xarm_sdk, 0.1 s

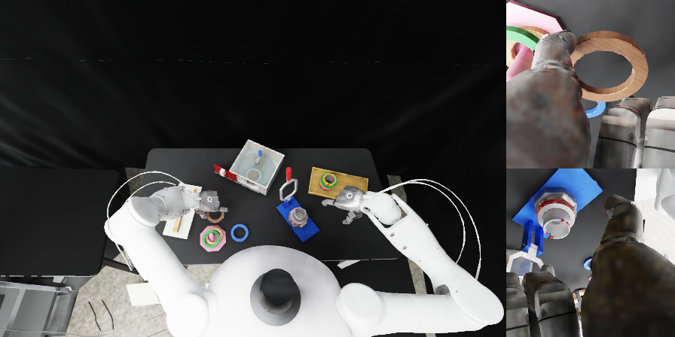R 345 -272 238, 1 0 -100, -74 -67 0, 84, tips -53 -54 197, -49 -151 196, -18 -80 94, 2 -80 88, 23 -81 82. L 398 238 72, 10 5 -99, 35 -94 -2, 76, tips -50 60 197, -51 151 197, -17 77 97, 3 78 91, 24 78 85. Camera 8 50 1295, 45 1 -90, 0 -100 -1
right.set_servo_cartesian([345.4, -271.6, 237.6, -179.8, -0.2, -48.1])
right.set_gripper_position(760)
right.move_thumb(-52.6, -53.9, 196.8)
right.move_index(-49.2, -151.3, 196.1)
right.move_middle(-18.3, -79.7, 94.0)
right.move_ring(1.8, -80.4, 87.7)
right.move_little(23.1, -80.9, 81.7)
left.set_servo_cartesian([398.2, 237.9, 72.5, -179.1, -6.4, 20.3])
left.set_gripper_position(681)
left.move_thumb(-50.2, 59.9, 197.4)
left.move_index(-51.3, 151.2, 196.8)
left.move_middle(-17.2, 77.3, 97.4)
left.move_ring(2.6, 77.6, 91.5)
left.move_little(24.0, 78.4, 84.9)

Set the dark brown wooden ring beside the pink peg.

right.set_servo_cartesian([345.3, -271.6, 237.5, -179.8, -0.2, -48.2])
right.set_gripper_position(779)
right.move_thumb(-52.4, -54.6, 196.9)
right.move_index(-48.9, -150.7, 196.2)
left.set_servo_cartesian([421.9, 235.8, 58.5, -179.7, -5.2, 21.4])
left.set_gripper_position(633)
left.move_thumb(-50.3, 59.7, 197.4)
left.move_ring(2.6, 77.6, 91.4)
